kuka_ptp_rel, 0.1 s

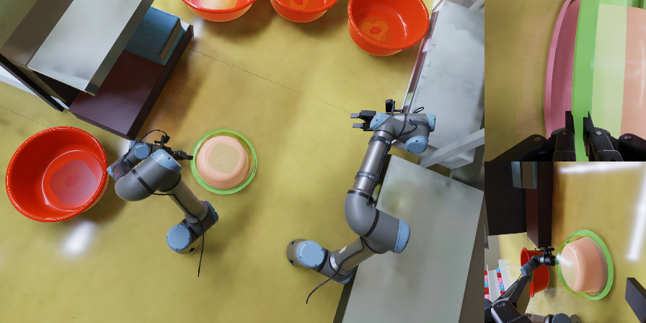R joints -109 -112 -68 -111 151 -24, 597 -409 410, 12 88 -47, -7 -46 -89, 87. L joints -41 -119 -115 -96 50 69, 433 340 44, 5 -92 -38, 1 -38 92, 10. Camera -17 72 1676, 27 -1 -96, 11 -99 4

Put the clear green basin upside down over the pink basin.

R: GRIP(87.6)
L: PTP_REL {A1 0.02, A2 -0.05, A3 -0.02, A4 0.37, A5 0.12, A6 -0.17}
L: GRIP(23.9)
